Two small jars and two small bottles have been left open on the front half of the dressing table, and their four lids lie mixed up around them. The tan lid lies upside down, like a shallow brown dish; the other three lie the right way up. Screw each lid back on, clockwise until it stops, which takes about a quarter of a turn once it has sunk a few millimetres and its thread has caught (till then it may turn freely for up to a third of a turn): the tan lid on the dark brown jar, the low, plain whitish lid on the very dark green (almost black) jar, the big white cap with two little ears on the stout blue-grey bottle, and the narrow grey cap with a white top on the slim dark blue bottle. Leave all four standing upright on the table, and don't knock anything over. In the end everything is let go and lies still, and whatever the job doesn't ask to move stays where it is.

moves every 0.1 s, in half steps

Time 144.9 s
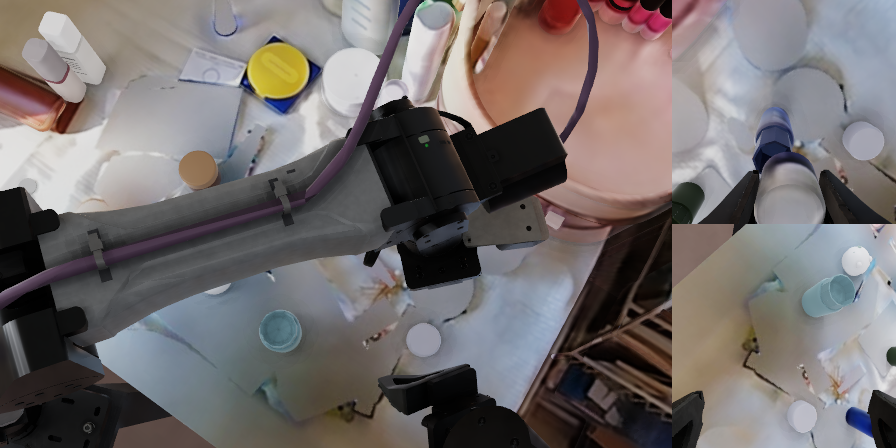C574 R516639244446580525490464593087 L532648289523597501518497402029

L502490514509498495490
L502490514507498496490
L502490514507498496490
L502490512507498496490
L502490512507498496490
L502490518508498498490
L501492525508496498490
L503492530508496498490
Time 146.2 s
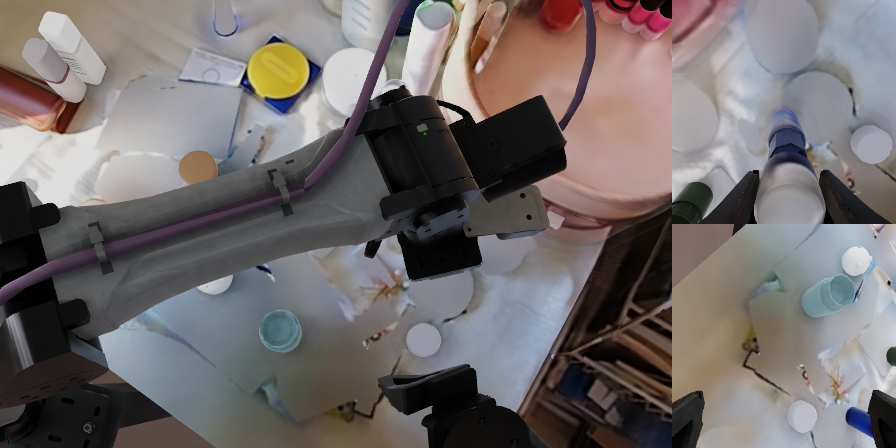C574 R516639244446580525490464593087 L532648291524597502519497402029

L506514519509498495490
L506516519507498496490
L504516518507498496490
L506512519507498496490
L504516520508498498490
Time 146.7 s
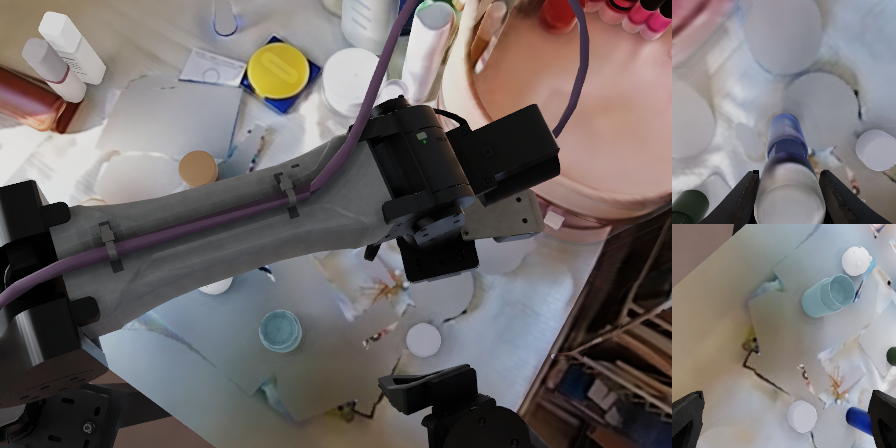C574 R516639244446580525490464593087 L532651291524597502519498402029

L504514520508498498490
L504518518508498498490
L502522518506498498490
L502522518506498500490
L504520518506498498490
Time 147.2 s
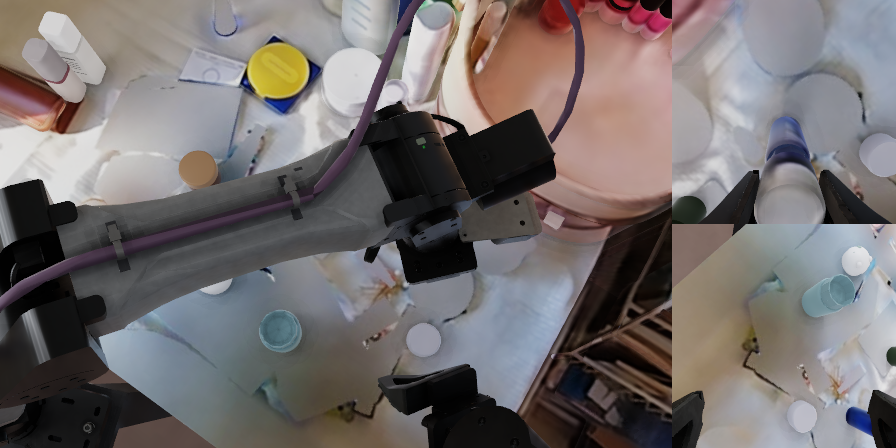C574 R516639244446580525490464593087 L533653291524597502519498402029

L504524518506498498490
L501530516506498500490
L501530516506498500490
L502526518506498500490
L498532515
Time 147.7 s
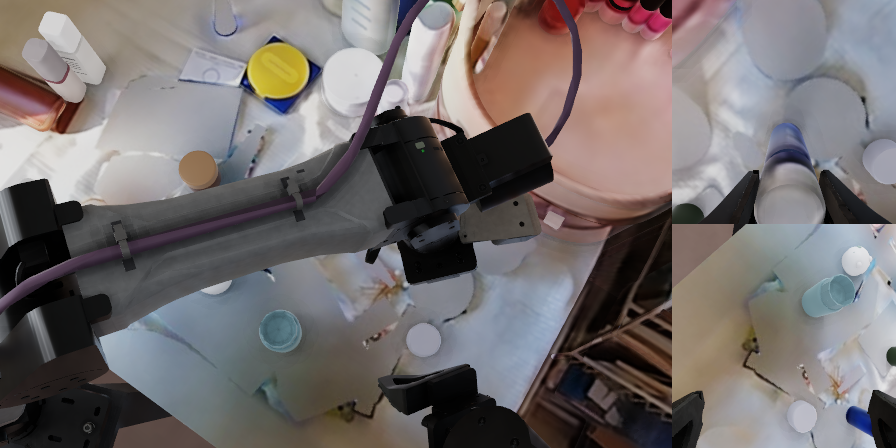C574 R516639244446580525490464593087 L533655291525597503519498402029

L500500500500500500490
hold
L498498501
L499500504
L499498504
L499500504502500499534
L501498504502500499534
L501498504502500499529
L501498504
L502498506
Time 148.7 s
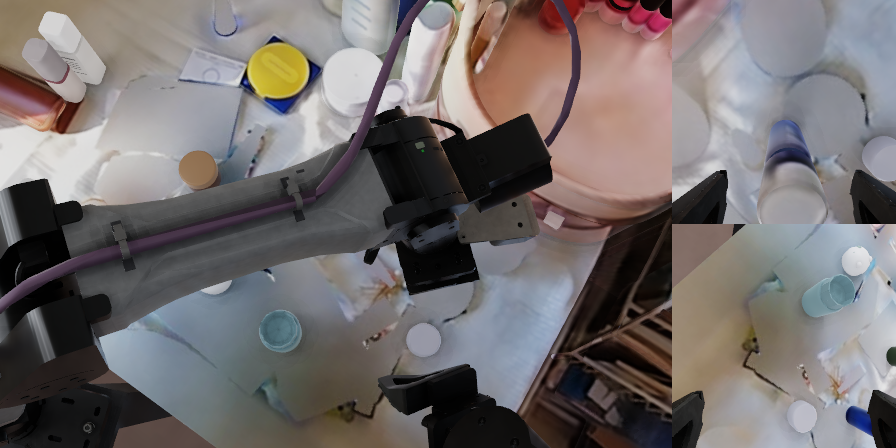C574 R516639244446580525490464593087 L533655291524597502519498402062

L504498505
L504498505
L495474504
L489450504
L467432502501506483500
L451414503500512466500
R507492523501494491500 L432416505498516448507
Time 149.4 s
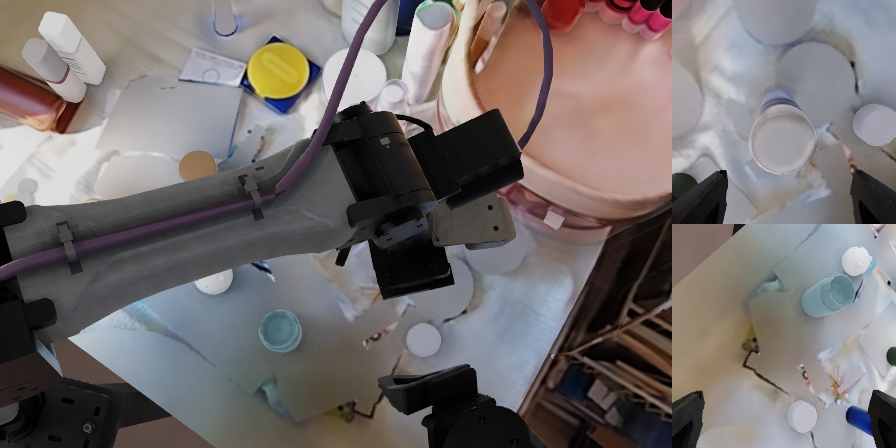C574 R517639245446580525490464593087 L524651289526597498517493402064

R514482544500486481500 L441418512502520432507
R526474582499474463492 L447434511504526421509
R533480599494460449492 L454444506506532414506
R544498606490446440489 L447444504511534402509
R553512603486438435493 L440434504516536390507
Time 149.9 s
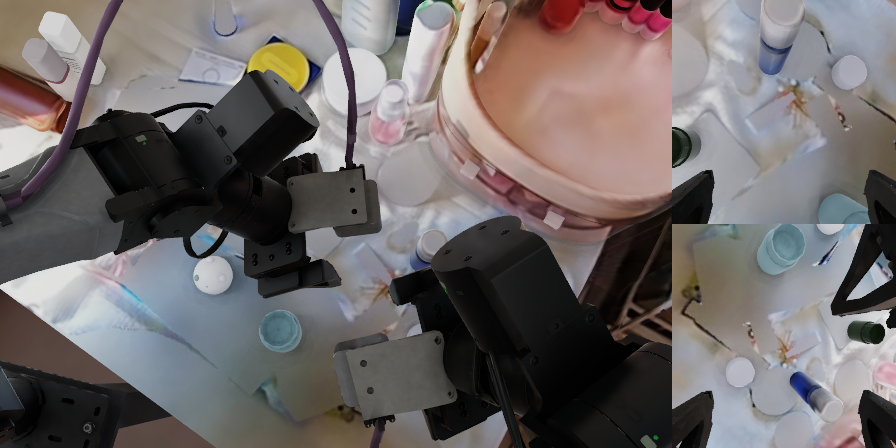C574 R521633268465591520472469591075 L502647289560579490506483402078

R558520597481432435489 L435426501520536385509
R562528598476432432493 L435416501526536383506
R562556577474438439493 L455418497531532398506
R561578554472448446500 L466422492532530414500
R549586510475462462500 L491430490531526440500
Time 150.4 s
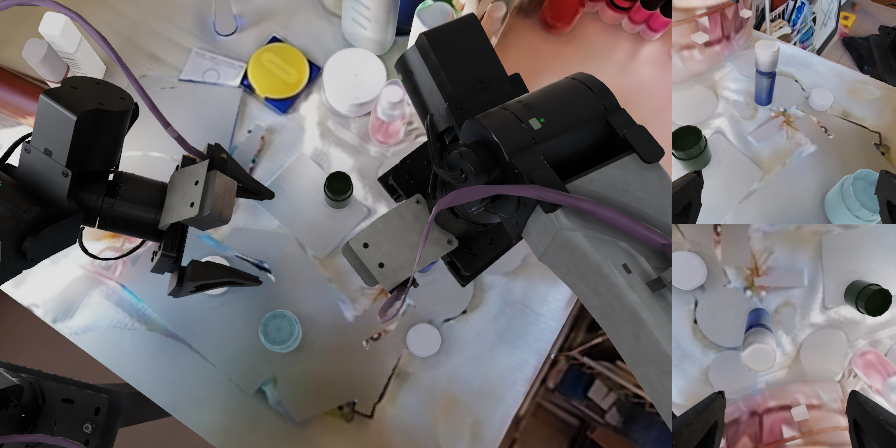C574 R528640292492600506438490578064 L487642290591539485490487401087

R534580489480476475500 L501442491527520460500
R523552480485486486500 L505456494523514474500
R517538480489492491500 L503468495517508482500
R512526484489494493500 L499476498515506487500
R512524479489496493500 L499480498513504489500
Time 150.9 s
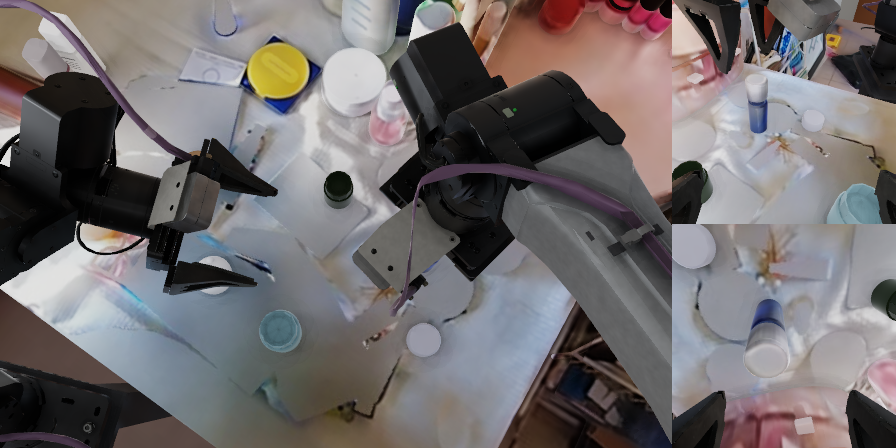C574 R531645293497600504432495573064 L488637289594530482483493402087

R512524479487498493500 L497484499512504490500
R514524477487498492500 L498484501512502490500
R514522477487498492500 L498484501512502490500
R512522477487498492500 L498486501512502492500
R514522477487498493500 L497486499512502492500
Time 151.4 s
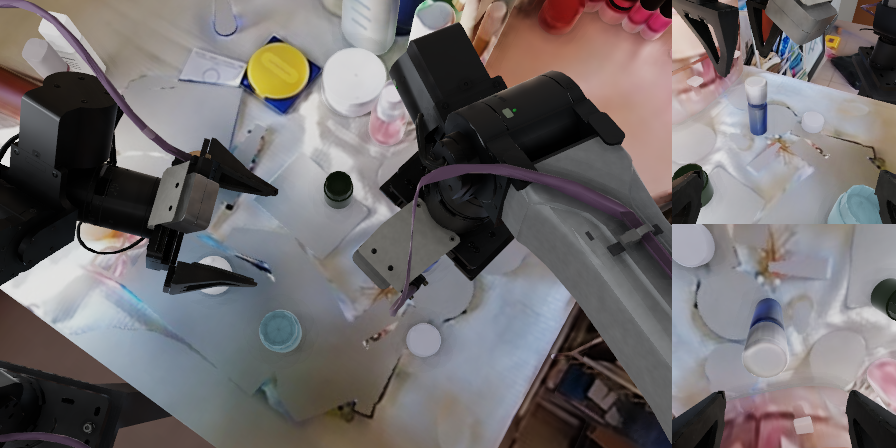C574 R531645293497600504432495573064 L488637289594529481482494402087

R514522477487498493500 L497486499510502493500
R514522477487498493500 L497486499510502493500
R512522477487498493500 L497486499510502493500
R512520477487498493500 L497486499510502493500
R510518480487498493500 L497486499510502493500
R509516481489498493500 L498488501510502493500
R509516481489498493500 L498492501509502495500
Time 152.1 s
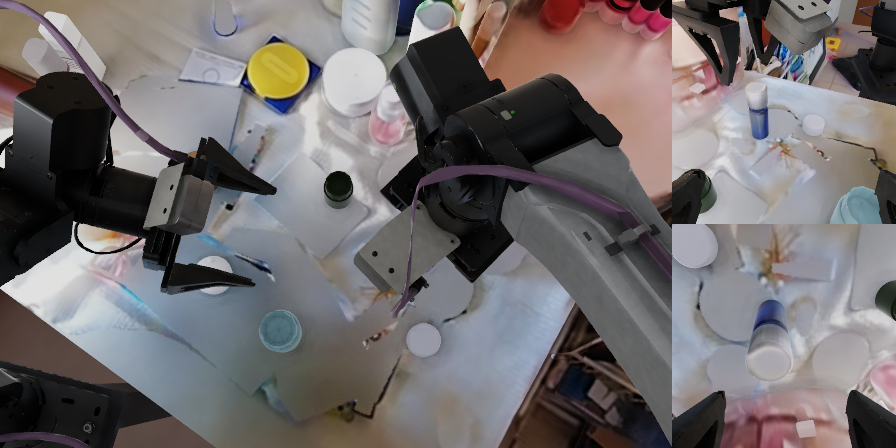C574 R531646292498600503431496573064 L488635289594527482482498402087

R511516482489498493500 L501496502505500496500
R511516482487500493500
R511516482488500495500
R511516482488500495500
R509516481488498495500
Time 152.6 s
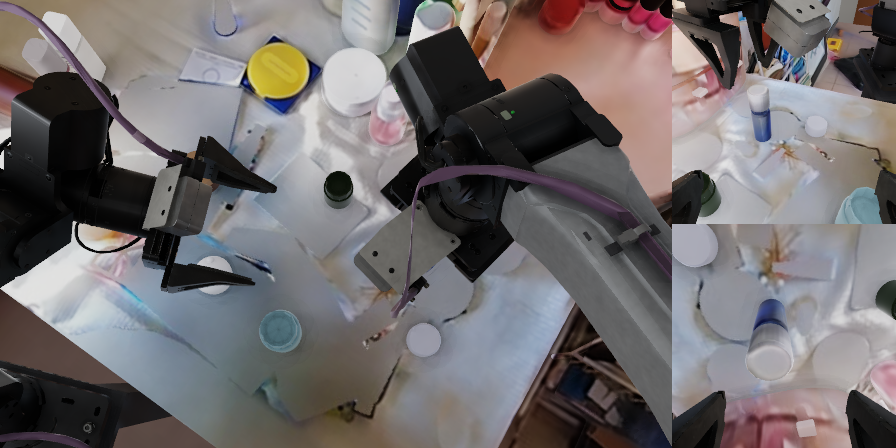C574 R531646293498600504431496573064 L488635289595526482481500402087

R509516481488498495500
R509516481488498495500
R509516481488500495500
R509516481488500495500
R510532478490500495500
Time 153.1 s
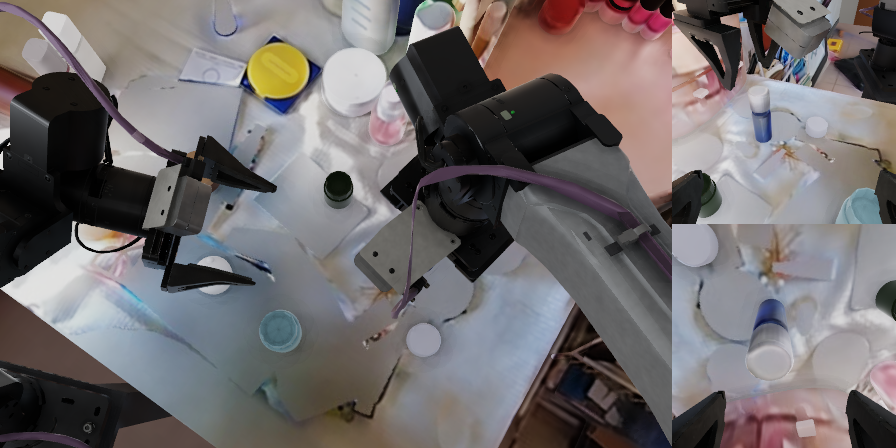C574 R531646293498600504431496572064 L488635289595526482482500402087

R511546476490500495500
R509548476492500496500
R508540485495500497500
R504532492
R505528494
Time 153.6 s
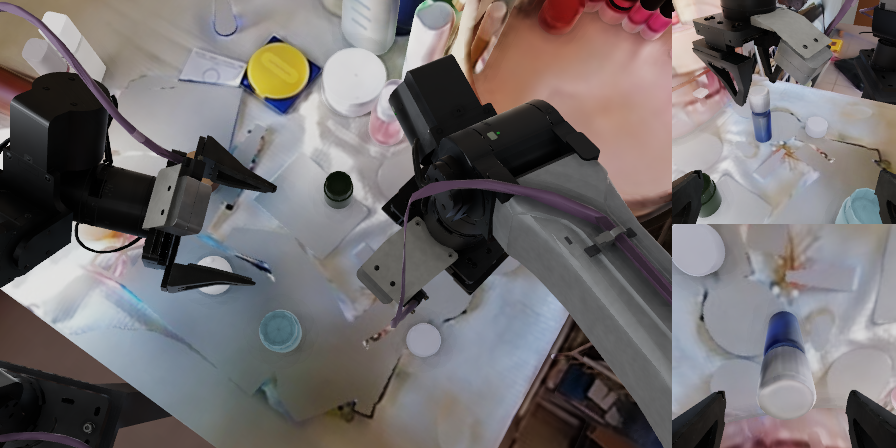C574 R532653290499600501431498572064 L488635289595526482482500402087

R504526492
R505528490492500496500
R505528488492500496500
R507532487490500495500
R508532485490500495500
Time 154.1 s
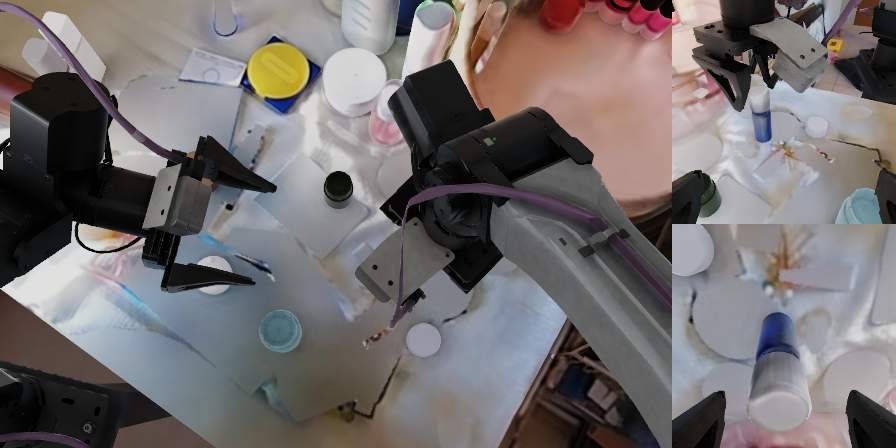C574 R532655291498600503431497572064 L488635289595526482482500402087

R510528484490500495460
R509524482490500495460
R508520485490500495460
R508520485490500495470
R508520485490500495470
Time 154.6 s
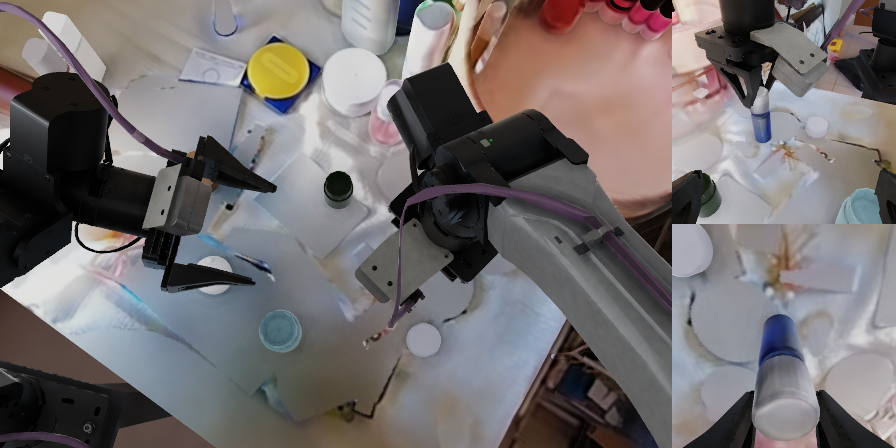C574 R532656291498600502431497572030 L488635289595526482482500402087

R508518485490500495470
R508518485491534497490
R508518485491570497490
R508518485489600497490
R507520483489616497490
R508518485491588497514
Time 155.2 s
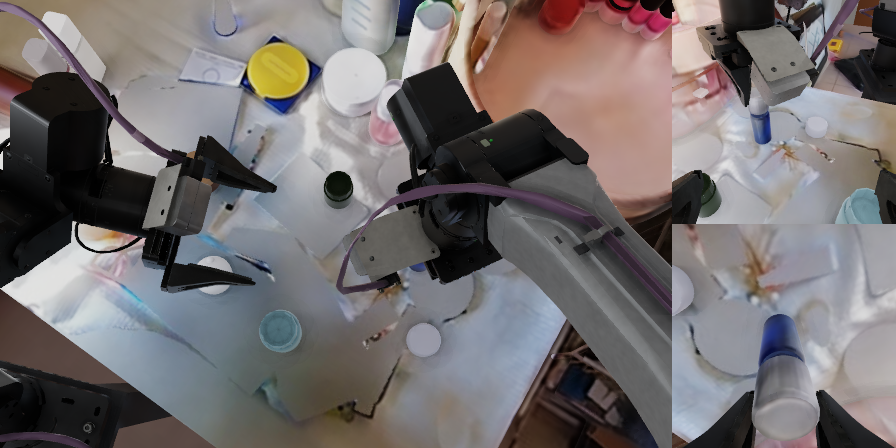C574 R531656291498600503466497594030 L488635289595526482482500402087

R507518483491558497513
R508520485491532497512
R510520484490518495500
R508518485490510495500
R508518485490508495500
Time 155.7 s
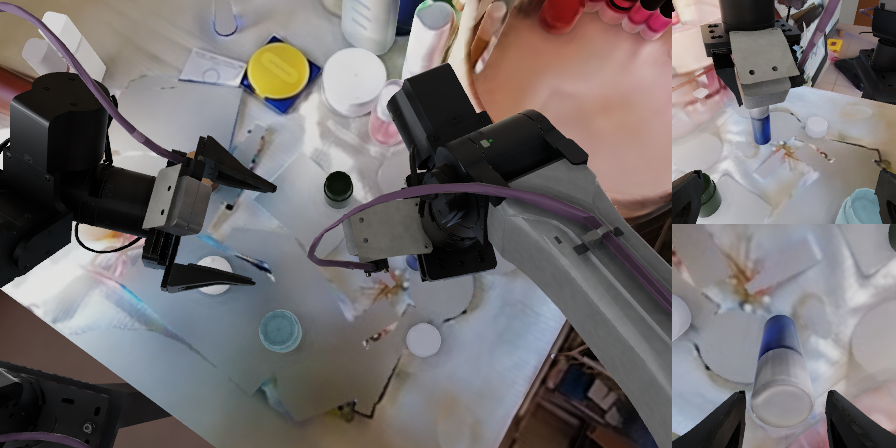C574 R531656291498600503482497598042 L488635289595526482482500402087

R508518485490506495500
R508518485490506495500
R508516485491504497500
R508516485491504497500
R508516485491504497500
R508516485491504497500
R507516483490504495500
R508516485490504495500
R508516485492504496500
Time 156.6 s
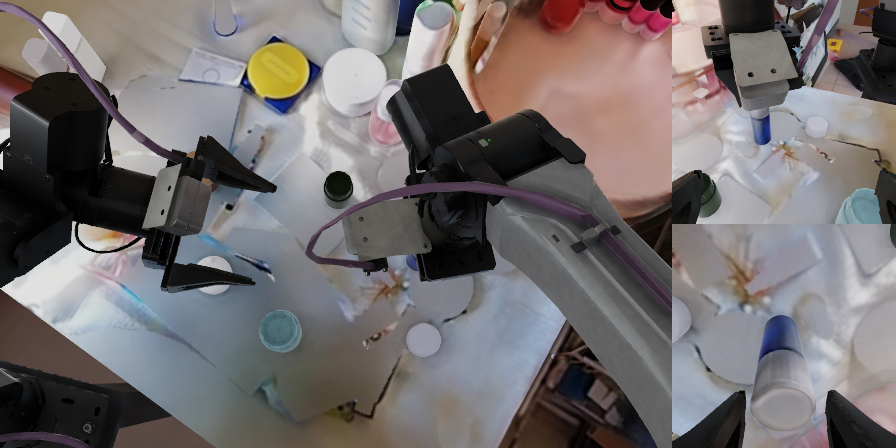C574 R531657291498600502484498599042 L488635289595526482482500402087

R508514485492502496500
R508512485492502496500
R505510488492502496500
R505510488492502496500
R505510488494502495500
R505510490495502497500
R507510489492502496500
R507510489492502496500
R505510488493502498500
R505508488495502497500
R505508488495502497500
R505508488493502498500
R505508490495502497500
R505508490495502497500
R505508490495502497500
R505508490495502497500
R505508490495502497460
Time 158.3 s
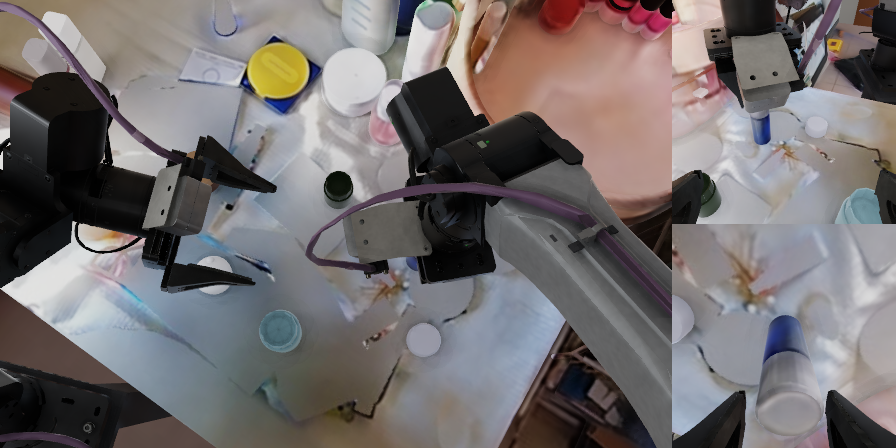C574 R532658290499600501484499599036 L488635289595526482482500402087

R505508490495502497460
R503506491495502497471
R503506491495502497470
R503506491495500497470
R503506491495534497490
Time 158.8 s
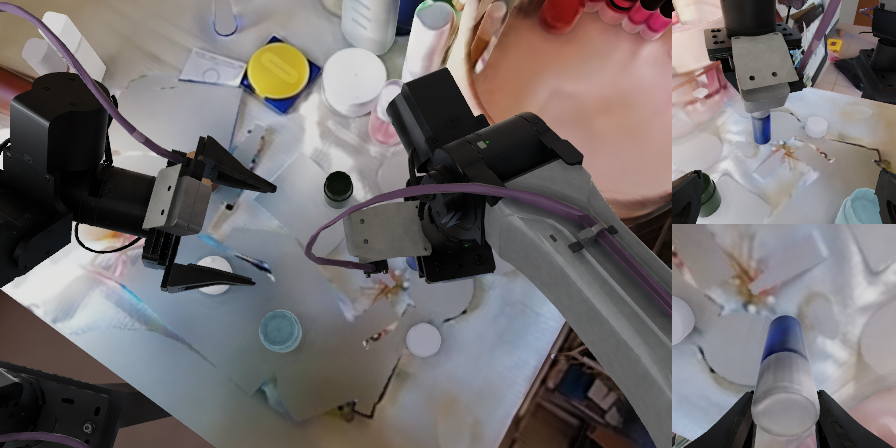C574 R532658290499600501486499599030 L488635289595526482482500402087

R503506491493570498490
R503506491493598498490
R504506492494614500490
R502506493496620499490
R503506495496624499490
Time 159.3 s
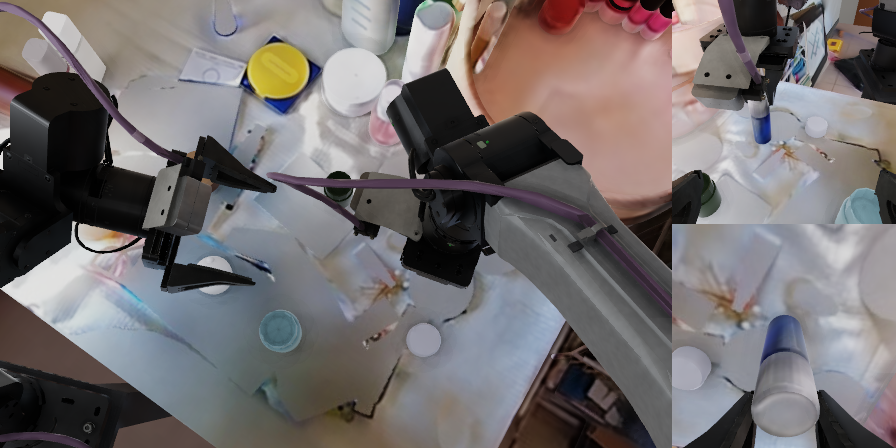C574 R532658290499600500536500593030 L488635289595526482482500402087

R503506495496626499490
R503506497497626499490
R503476495496592501490 L513490481
R502448493496558501490 L528480464
R484408463502528533490 L548470447
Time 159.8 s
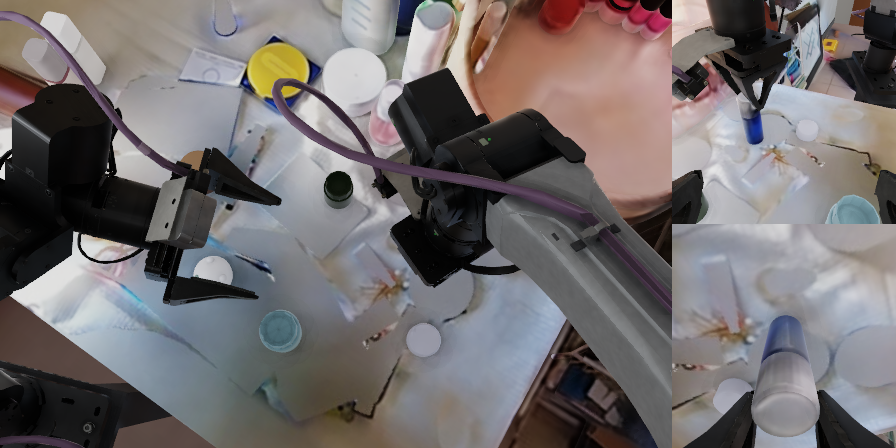C574 R532657289500600498584501554030 L489634285594526481480499402087

R463374442515512567490 L559462448
R443358413523502600490 L567470460500492500500
R427354401531498618490 L573480471500488500500
R422382424530492608490 L574498489500486500500
R422402445526490595490 L576506501500484500500
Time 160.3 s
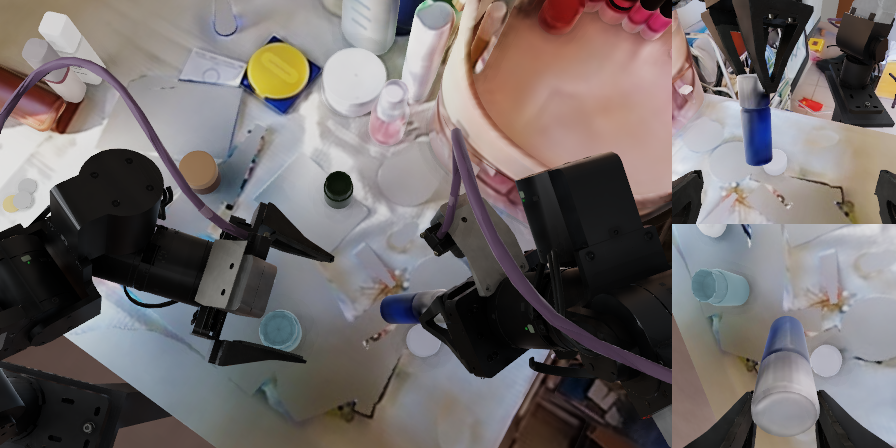C574 R527636269450586509578540549030 L502632271593528475475497403087

R436428484520490565490 L574510514503484497500
R453446504516492543490 L572502517506486492500
R467456515515494527490 L571490519509488489500
R478464515514494519490 L569482520510490486500
R483470512513496515490 L553472521510490484500
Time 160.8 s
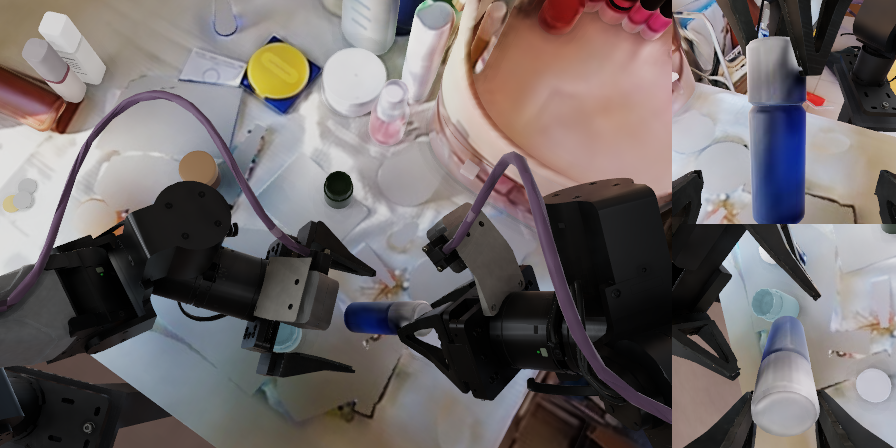C574 R521632267435575510568552551030 L512639269592532477478495403087

R485472511512496513490 L536470522508490487500
R487472511512496511490 L525468519507492487500
R487472511512496511490 L522470516507494489500
R487474511512496511490 L521472514507496489500
R487474511512496511490 L519472515507496489500
R487474511512496511490 L519474515507496489500
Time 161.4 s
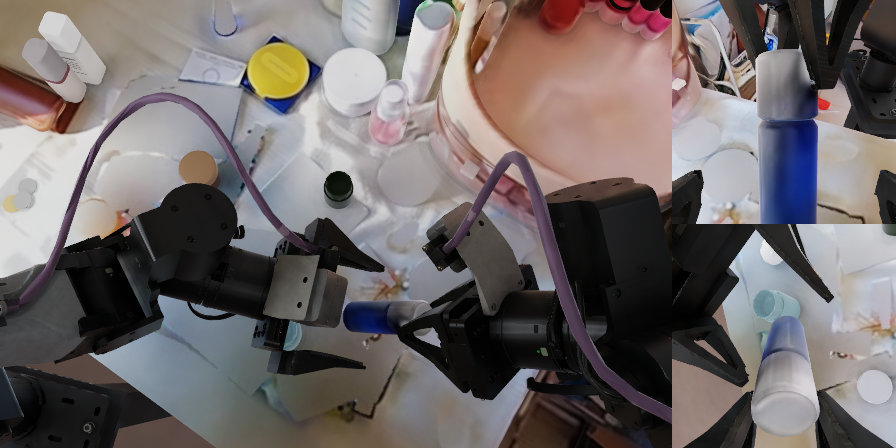C574 R521632267434575510568552551030 L514638270593530479480496402087

R487474511512496511490 L519474515505496490500
R487474511512496511490 L519476513505496490500
R488476510511496509490 L519476513506496492500
R492478507511498507490 L519476513506496492500
R495482506508498504490 L519478513506496492500
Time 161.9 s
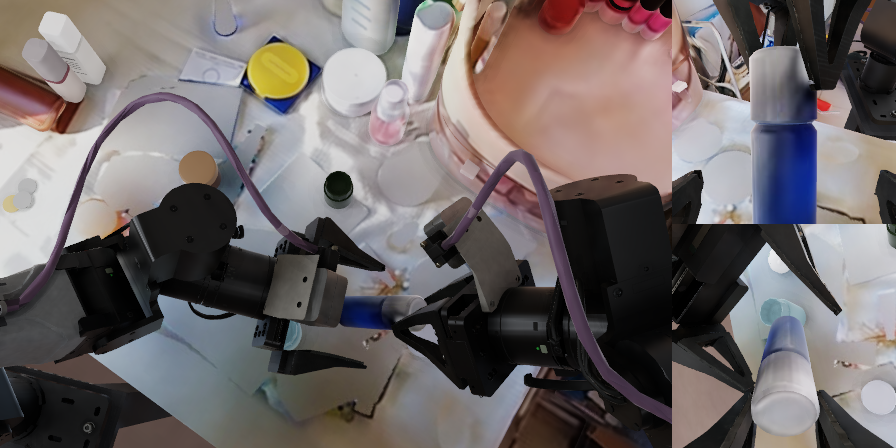C574 R520630268432572511566554553030 L514638270593530479480496402087

R497486503507500502490 L519478513506496492500
R499488503 L519478513506496492500
R499488503 L519478513506496492500
R499488503 L519478513506496492500
R499490503 L516480512504496492500
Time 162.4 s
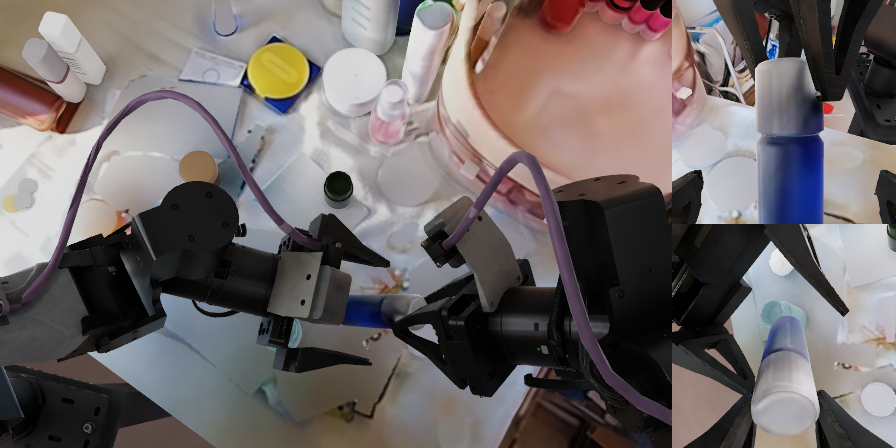C574 R520630268431572512565553554030 L515636271594528481480498402087

R499490503 L509488508503498495500
R501490502 L503494503
R501490502
R501490502
R499490503
R499490503
R499492503
R499492503
R501492502
R501492502
R501492502
R499492503
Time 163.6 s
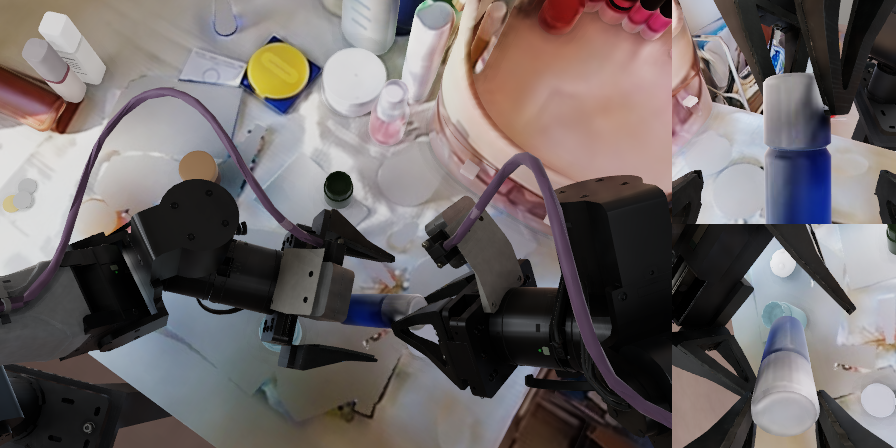C574 R520629268431572513565553554030 L516635272595527482481499402087

R499494503 L501500502500500500460
R501492502 L500500500500500500460
R501494504 L500502500500500500460
R501494504 L500502500500500500460
R499494503 L500502500500500500461
